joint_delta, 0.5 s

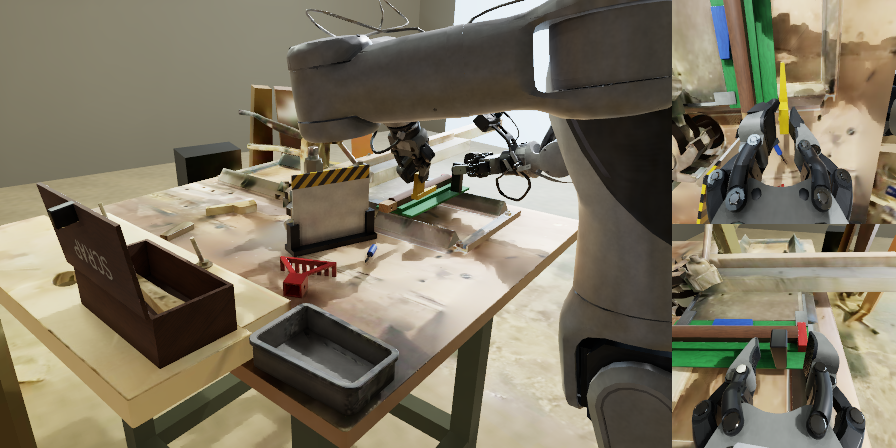R joints -150 35 104 -129 43 39 -67, 433 -270 110, 96 4 -27, 5 -100 1, 54. L joints 2 -64 -7 -93 10 -24 -60, 402 -50 142, 0 -49 -87, -100 0 0, 10. Camera -155 789 427, 64 -67 -37, -73 -69 0

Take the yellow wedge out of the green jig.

R711506352410443474601490 L546659487359520525514490
